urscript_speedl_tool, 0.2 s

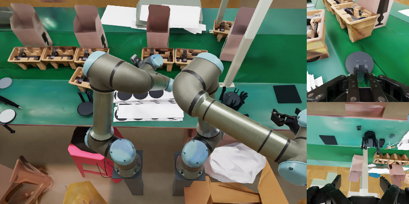R 538 785 446, 5 54 84, -100 5 3, 88. L -175 1132 949, -61 72 35, 52 3 85, 18. Camera 1197, -1 85 53, 100 1 0

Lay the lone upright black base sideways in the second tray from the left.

speedl(in_tool([0.000, 0.000, 0.000, 0.00, 0.00, 0.00]), a=5) # right
rq_move(0) # right
speedl(in_tool([0.090, 0.003, -0.094, 0.00, 0.00, 0.00]), a=5) # left
rq_move(255) # left
